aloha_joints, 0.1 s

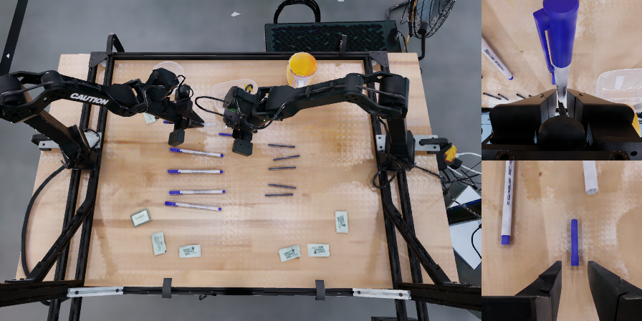R joints -10 117 76 -21 -3 -3, 86 9 36, 5 46 -88, 99 -12 0, 20. L joints 29 90 32 11 24 22, 107 114 50, -5 -75 -66, 100 -5 -1, 8. Camera -309 -17 972, 31 1 -95, 1 -100 -1
[0.513, 1.568, 0.554, 0.192, 0.410, 0.385, 0.10, -0.182, 2.047, 1.334, -0.369, -0.045, -0.060, 0.25]

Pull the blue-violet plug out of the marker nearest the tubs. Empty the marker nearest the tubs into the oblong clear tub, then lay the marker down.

[0.486, 1.553, 0.749, -0.015, 0.196, 0.180, 0.00, -0.182, 2.047, 1.334, -0.369, -0.045, -0.060, 0.26]
